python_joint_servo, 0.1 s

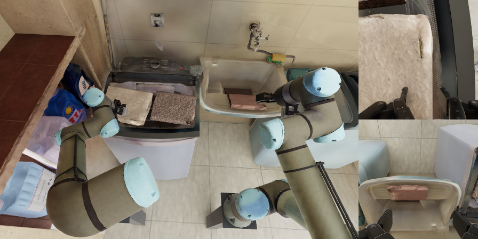R joints -71 -53 -113 -78 81 18, 367 -363 415, 46 1 -89, 1 100 1, 88. L joints -60 -73 -137 -45 79 308, 419 335 156, 30 -4 -95, -94 16 -31, 50. Camera -138 5 1059, 53 0 -85, 4 -100 2
right.servo_j([-1.239, -0.920, -1.976, -1.358, 1.419, 0.317])
right.gripper.move(0.088)
left.servo_j([-1.048, -1.268, -2.395, -0.793, 1.385, 5.384])
left.gripper.move(0.050)

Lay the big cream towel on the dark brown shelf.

left.servo_j([-1.063, -1.308, -2.411, -0.737, 1.399, 5.372])
